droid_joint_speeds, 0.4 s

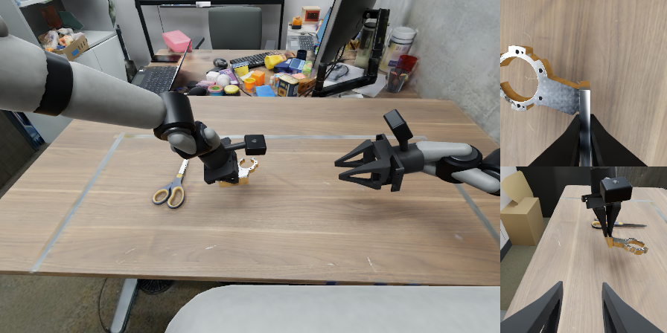R joints -45 78 -68 -107 53 -29 -57, 404 -123 176, 1 96 -26, 100 -1 1, 33. L joints -88 42 -105 -96 49 18 -25, 459 102 85, 16 -35 -92, -98 -13 -12, 8. Torso joints 678. Base. Camera 62 60 535, 70 0 -72, 1 -100 0

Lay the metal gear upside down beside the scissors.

[0.00, 0.00, 0.00, 0.00, 0.00, 0.00, 0.00, 0.62, 0.22, -0.15, 0.05, 0.09, -0.14, 0.21, 0.14, 1.00, 0.000, 0.000, 0.000, -0.002]
